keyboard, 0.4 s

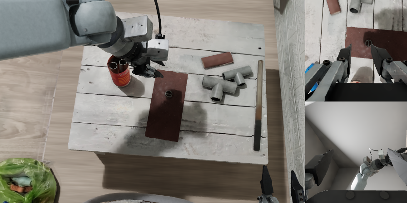R 253 717 82, -17 -29 94, -30 93 23, 85. L 23 857 359, 47 88 2, -7 6 -100, 31. Camera 1239, 0 95 30, 100 0 0

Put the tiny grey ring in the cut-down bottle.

L> d8 f25 s13 k1 j5
